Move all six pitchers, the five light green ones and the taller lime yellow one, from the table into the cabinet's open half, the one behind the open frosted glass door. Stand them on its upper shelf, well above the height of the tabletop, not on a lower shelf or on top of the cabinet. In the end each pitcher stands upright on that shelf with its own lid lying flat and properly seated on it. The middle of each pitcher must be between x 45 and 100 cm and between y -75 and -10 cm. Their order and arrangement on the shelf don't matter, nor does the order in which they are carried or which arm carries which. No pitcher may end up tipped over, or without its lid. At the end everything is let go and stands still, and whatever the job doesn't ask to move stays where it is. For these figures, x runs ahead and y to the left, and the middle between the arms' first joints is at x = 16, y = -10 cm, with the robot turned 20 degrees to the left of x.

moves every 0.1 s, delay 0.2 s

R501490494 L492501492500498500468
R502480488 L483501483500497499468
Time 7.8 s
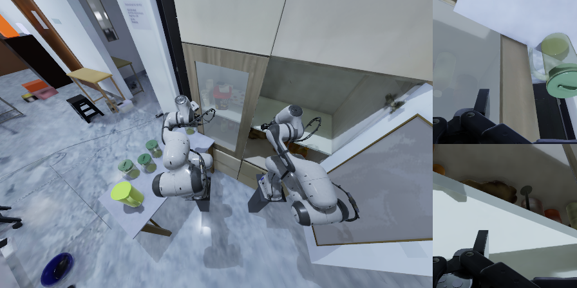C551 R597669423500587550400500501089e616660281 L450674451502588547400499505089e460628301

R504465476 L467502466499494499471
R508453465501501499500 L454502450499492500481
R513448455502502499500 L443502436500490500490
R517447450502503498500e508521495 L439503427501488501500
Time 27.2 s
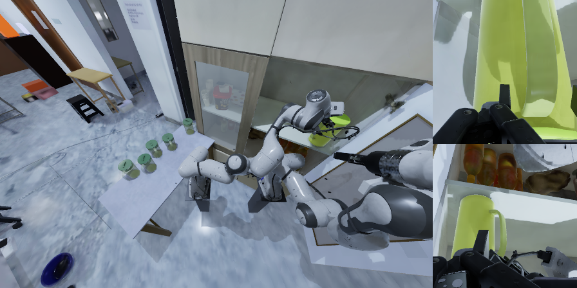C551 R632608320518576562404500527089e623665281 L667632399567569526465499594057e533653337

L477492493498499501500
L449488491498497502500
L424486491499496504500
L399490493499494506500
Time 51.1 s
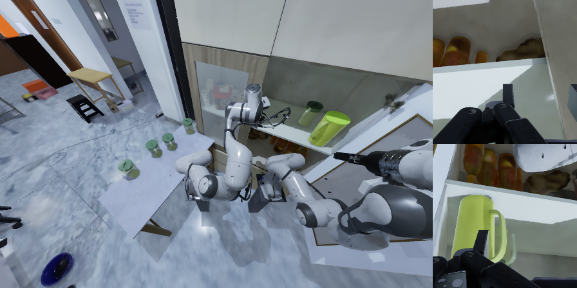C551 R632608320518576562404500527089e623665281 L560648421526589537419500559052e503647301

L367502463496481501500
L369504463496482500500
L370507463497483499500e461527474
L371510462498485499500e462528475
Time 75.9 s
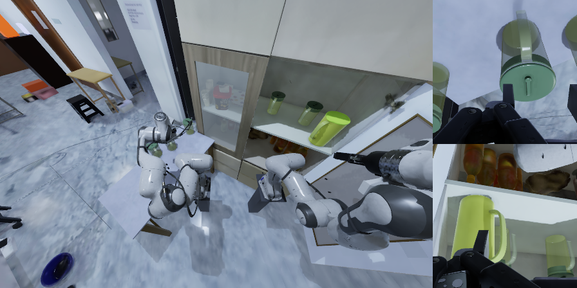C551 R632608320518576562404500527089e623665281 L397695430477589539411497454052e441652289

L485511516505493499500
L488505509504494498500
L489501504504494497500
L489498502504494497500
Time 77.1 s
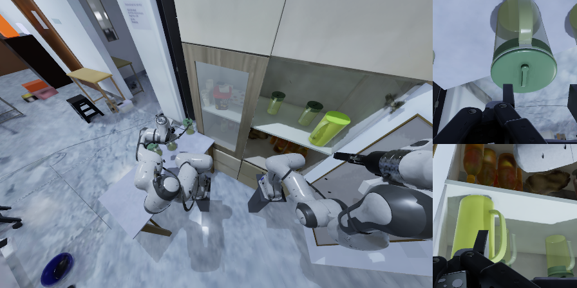C551 R632608320518576562404500527089e623665281 L392701437474587542415500448052e437645293

hold
hold
L501501499
L501501499
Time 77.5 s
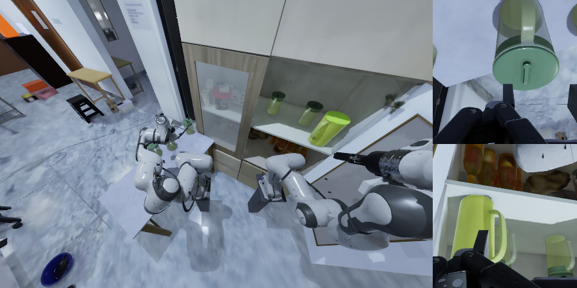C551 R632608320518576562404500527089e623665281 L392700437474586544415501448052e437646293

L501501499
L501501498
L501501498
L501509498
L501518498
L500530499
L500537500500498500500
L500540503
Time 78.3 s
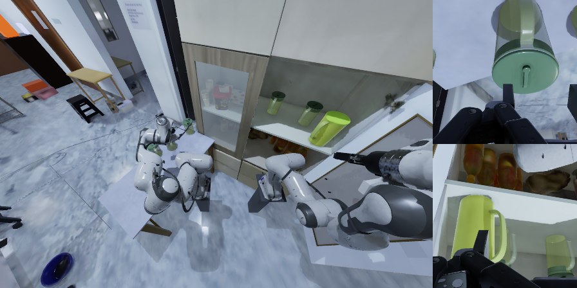C551 R632608320518576562404500527089e623665281 L392703436474587543414500448052e436646293

L499542504
L497541505
L495540506499498500500
L494538508
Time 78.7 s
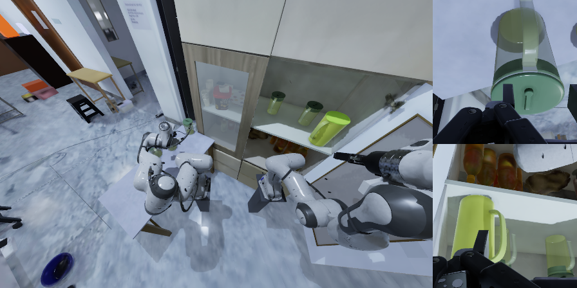C551 R632608320518576562404500527089e623665281 L392714437474586544415500448052e435646294

L493536509
L490533510
L487530511
L486525512
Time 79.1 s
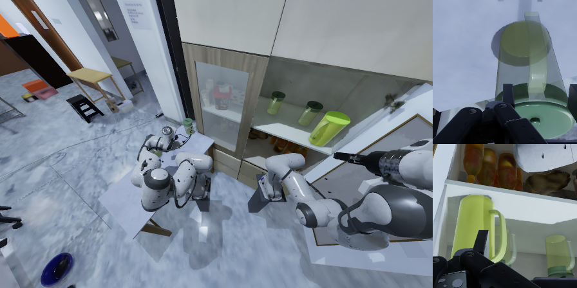C551 R632608320518576562404500527089e623665281 L393725438474586543415501447052e429641299

L486522512
L486517510
L487514509
L488509506
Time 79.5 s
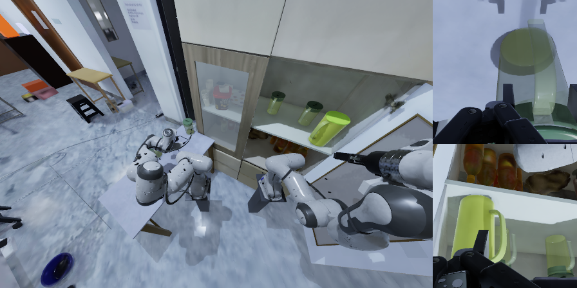C551 R632608320518576562404500527089e623665281 L391733441474587542415500447052e422639305

L490506505
L491503503
L492501502
L492500501
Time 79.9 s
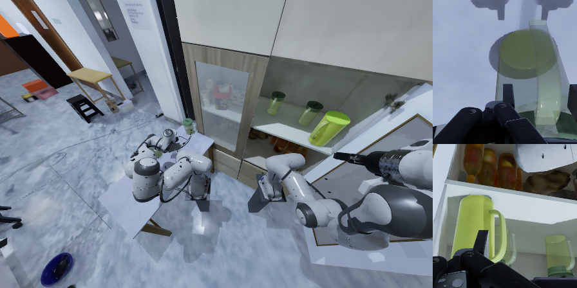C551 R632608320518576562404500527089e623665281 L390737443474587542415500447052e417638309

L493499501
L493499501501498500460e505484511
L494499500500499500460
L496500499499499500460
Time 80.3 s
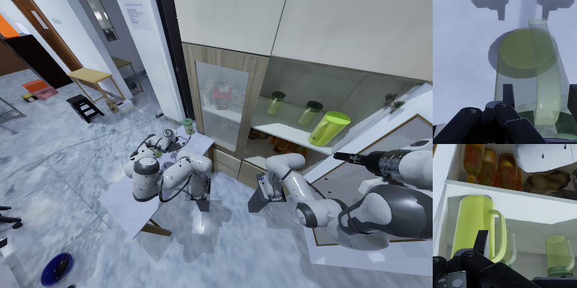C551 R632608320518576562404500527089e623665281 L389737443474587543415501447051e417638309

L498501499499499500460
L500500500500499500470
L501499501500500500479
L502499500500500500480
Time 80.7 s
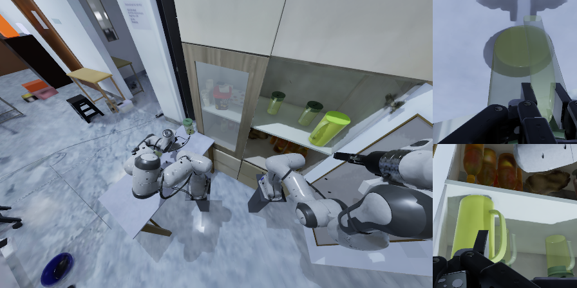C551 R632608320518576562404500527089e623665281 L387737443473586542416500446021e418634312

L501499500500500500480
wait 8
L502491500
L503483501
L506471502
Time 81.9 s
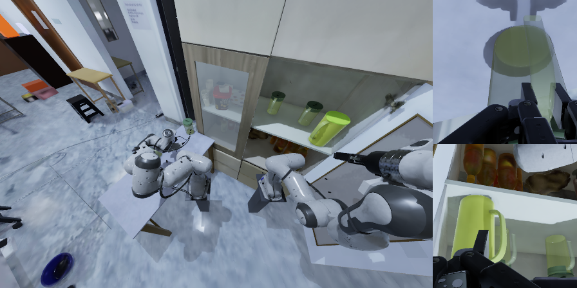C551 R632608320518576562404500527089e623665281 L388737443473586542416500446021e418633312

L509462501500502500490
L511463500
L512467499500503500490
L508479497
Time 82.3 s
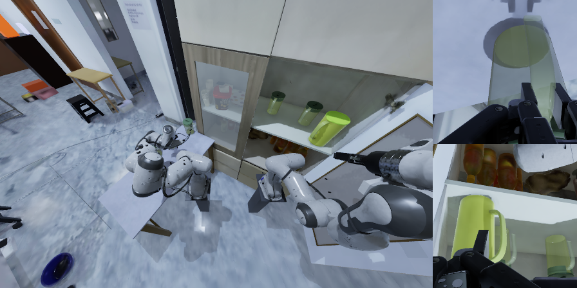C551 R632608320518576562404500527089e623665281 L390727446473587542416500445021e422632312

L505489496
L501495495
L500497495
L499497496
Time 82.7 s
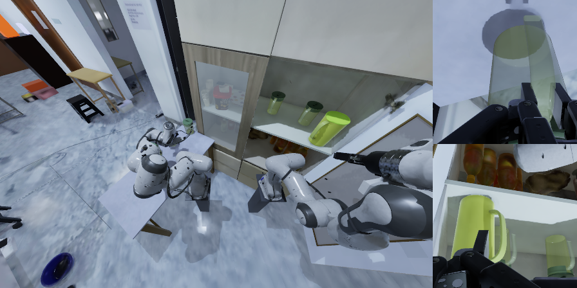C551 R632608320518576562404500527089e623665281 L393723447473587542416499446021e425631310

L499497496
L499497496
L500498497
hold
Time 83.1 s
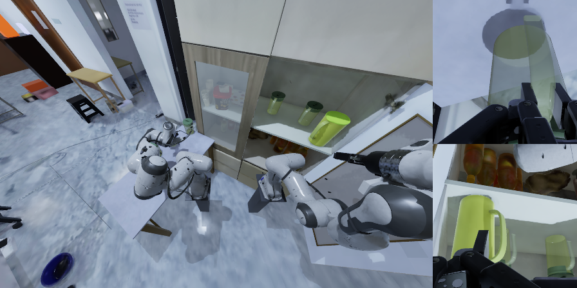C551 R632608320518576562404500527089e623665281 L392722446473587542415500447021e425633308

hold
hold
hold
hold
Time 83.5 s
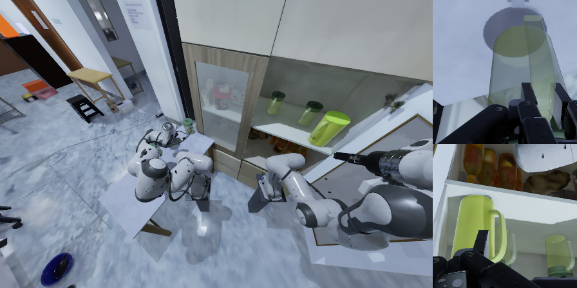C551 R632608320518576562404500527089e623665281 L393722445474587543415501447021e426634306

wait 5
L506492504500501500490
L513483507
L529467512500504501490
L542456516500506501490
L558448517501508501490
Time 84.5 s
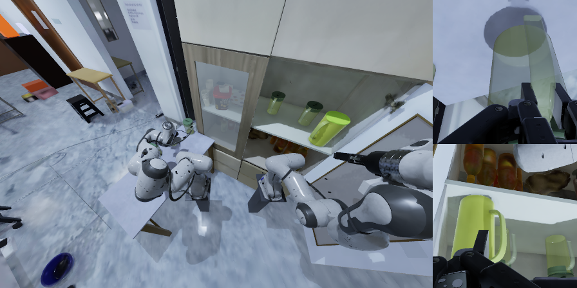C551 R632608320518576562404500527089e623665281 L396718447475587542415501448021e426634306

L568445517501509500490
L576447513501510500490
L579449509501511500490
L581452502501511500490
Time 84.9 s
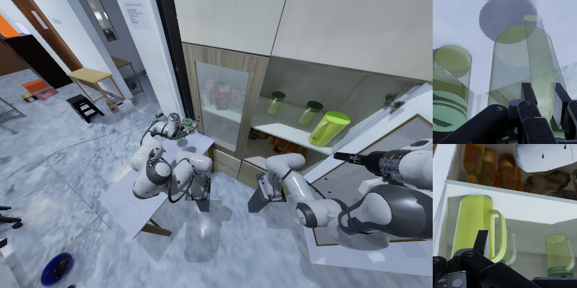C551 R632608320518576562404500527089e623665281 L412705452477587544411500454021e426634306

L581454497502510500490
L581455490502510500490
L580456485502509499490
L578457479502509499490e482507510
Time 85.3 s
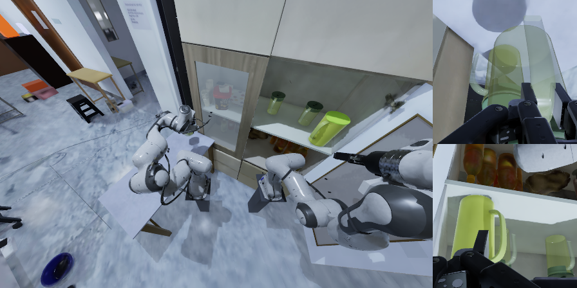C551 R632608320518576562404500527089e623665281 L438691454483587546406499467021e421637307

L577457476501509499490e484502513
L575458472501510500490
L574459469501510500490
L574460465501510500490
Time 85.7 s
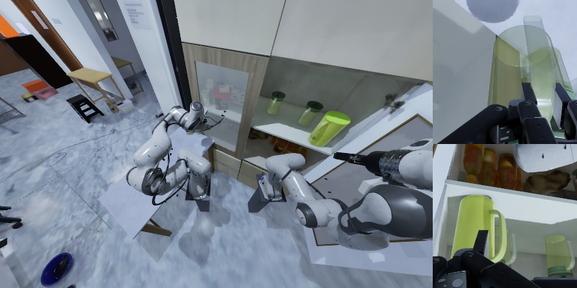C551 R632608320518576562404500527089e623665281 L464680447490587548402500480021e416639310

L573460462501509500490
L572460459501509500490
L571461457500509500490e504477521
L572462457500509501490e511471521
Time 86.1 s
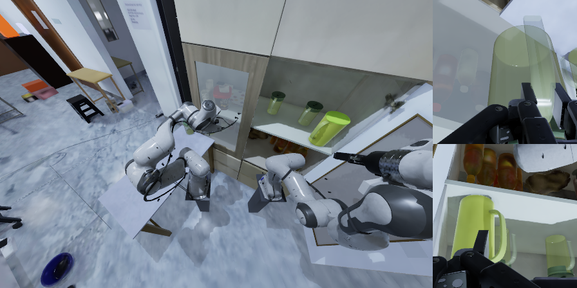C551 R632608320518576562404500527089e623665281 L491668434498586550400501496021e411637316

L572463457499509501490
L573464458499509502490
L575464459499509501490
L579465462499509501490
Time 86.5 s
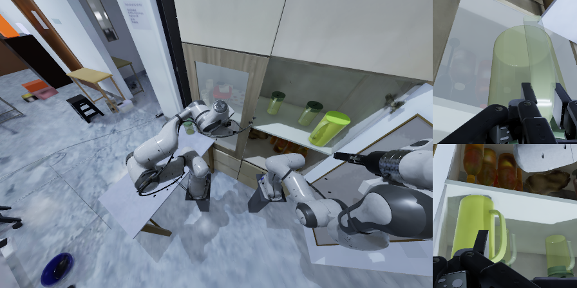C551 R632608320518576562404500527089e623665281 L513658418506586551401501510021e412632321

L581466464498509501490e545453525
L586467472498509502490e555450525
L590468479498509502490
L595469494499508501490
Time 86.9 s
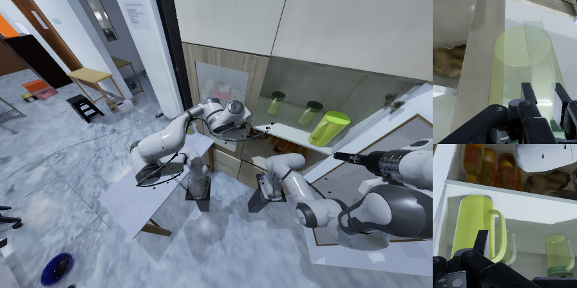C551 R632608320518576562404500527089e623665281 L533651406513586550403501523021e418623327

L600471506499508501490
L603475521498507500490
L604477533499507500490
L603479547500506500490
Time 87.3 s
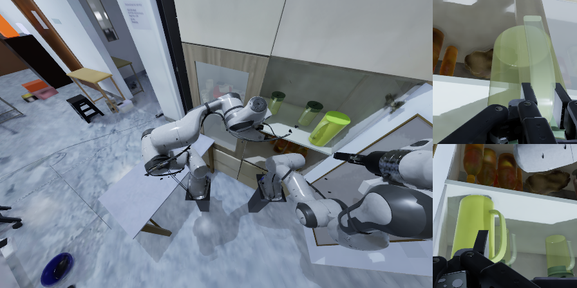C551 R632608320518576562404500527089e623665281 L562643398518586547407500536021e436610336

L601480556501506500490
L598482563502505500490
L596483566502505500490
L589485567502504500490
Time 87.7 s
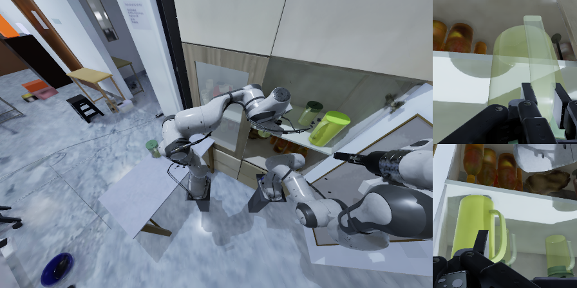C551 R632608320518576562404500527089e623665281 L585640405521587544410501543021e456603348

L583486567502504499490
L571488566
L560490564502501500490
L545496558
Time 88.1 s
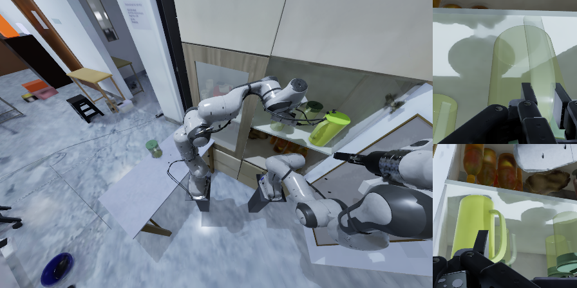C551 R632608320518576562404500527089e623665281 L609638419525587542413501549021e477603364

L534502553
L522511541
L513517532
L506516525503498500490
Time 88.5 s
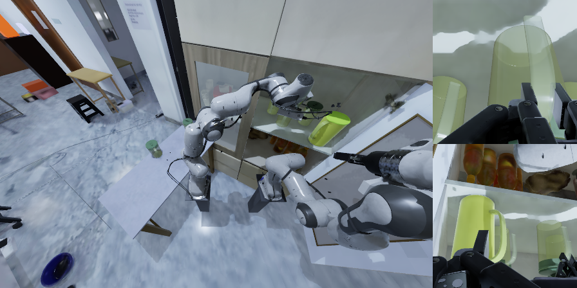C551 R632608320518576562404500527089e623665281 L622640431526588541414502551021e491608375

L503511522504498499490
L502504521504498498490
L499502520505498499490
L499502520504498499490
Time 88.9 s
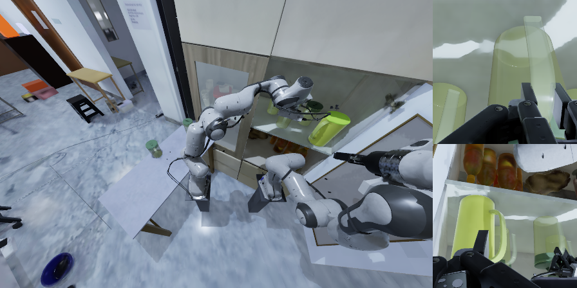C551 R632608320518576562404500527089e623665281 L625645433525588539414501551021e494610377

L498502520504498499490
L498502520504498499490
L498502520504498499490
L498501518504498499490
L498500513503498499490
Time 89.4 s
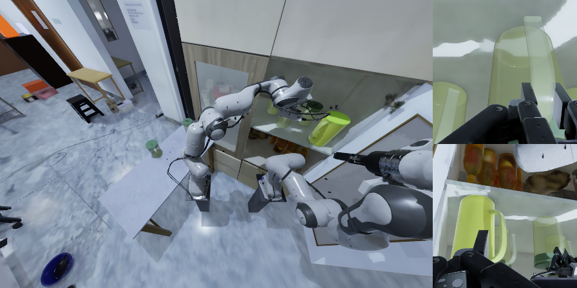C551 R632608320518576562404500527089e623665281 L625645434525588540414501551021e494610377

L499499507
L500498502
L500498499
L500498499
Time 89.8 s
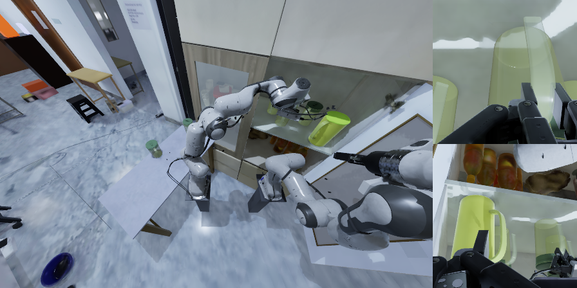C551 R632608320518576562404500527089e623665281 L624646439525587543414500550021e494610378

L500498498
L500498498
L500498498
L500498498
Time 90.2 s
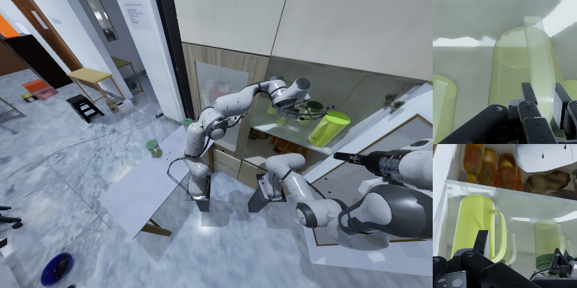C551 R632608320518576562404500527089e623665281 L624646439525587543413500550021e494610378

L500498498
L499498499
hold
hold
hold
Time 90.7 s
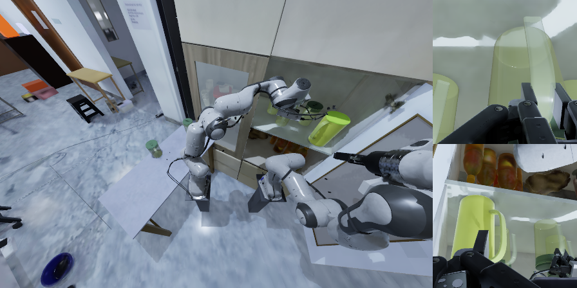C551 R632608320518576562404500527089e623665281 L625645438525586543413501550021e494610378

hold
hold
L499501501500500501532
L499501501500500501532
L499501500500500501531
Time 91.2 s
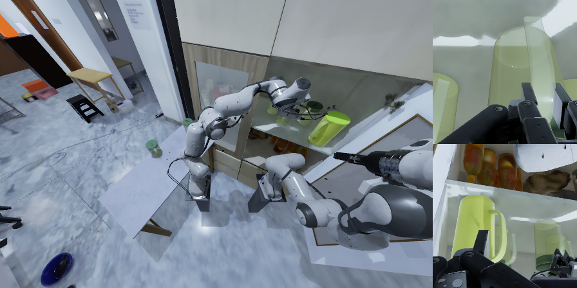C551 R632608320518576562404500527089e623665281 L625645438525586544413501550021e494610378

L500502500499500501523
L500502500499500501514
L500503500499500501505
L500503499
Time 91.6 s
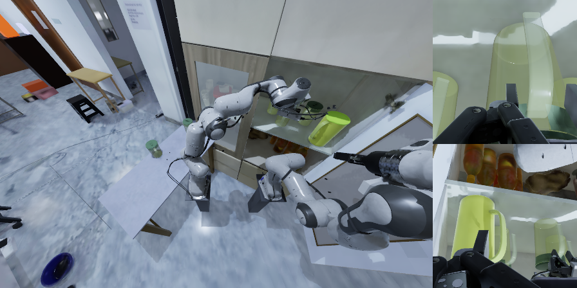C551 R632608320518576562404500527089e623665281 L624645438525586544413500550050e494610378

L500503499
L501502499
L502502499
L502501499
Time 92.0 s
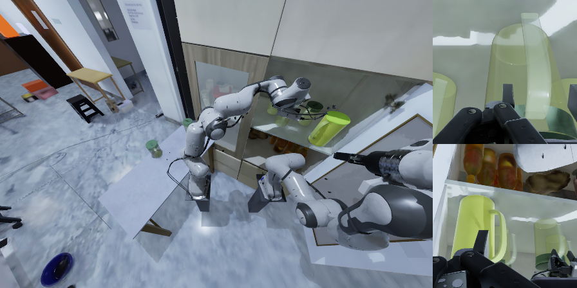C551 R632608320518576562404500527089e623665281 L624645439525586544413500549052e494610378

L502501499
L502500500
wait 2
L494495492
L486491485499499500500
L463487477499496500500
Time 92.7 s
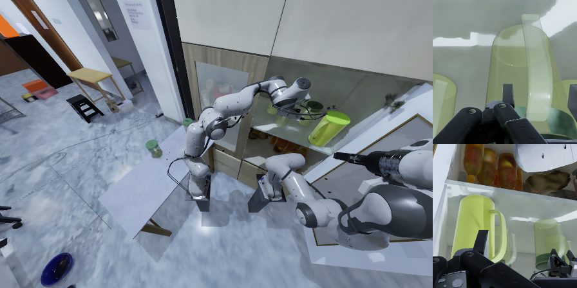C551 R632608320518576562404500527089e623665281 L624645438525587544413500549052e493610377

L442485472499493501500
L416490474498488501500
L398496479498485501500
L387505487498482501500
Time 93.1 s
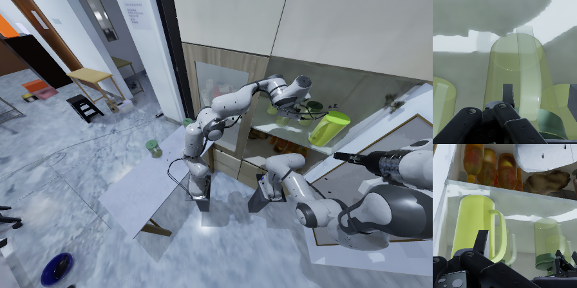C551 R632608320518576562404500527089e623665281 L618642433523588542412500547052e489608374

L382513493499481501500
L381520496498481501500
L382524497498481501500
L384526498498481500500
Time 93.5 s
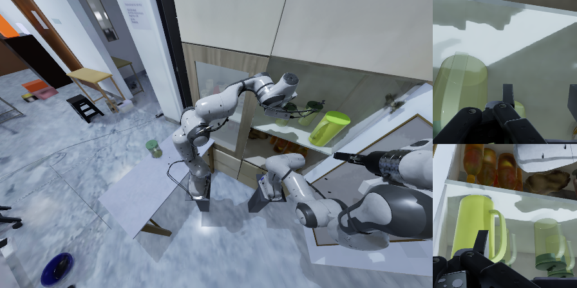C551 R632608320518576562404500527089e623665281 L592639430515589542406500534052e471602361

L386527498498481499500
L388527497498482499500
L390528497497482499500
L391528496497483498500e447532437
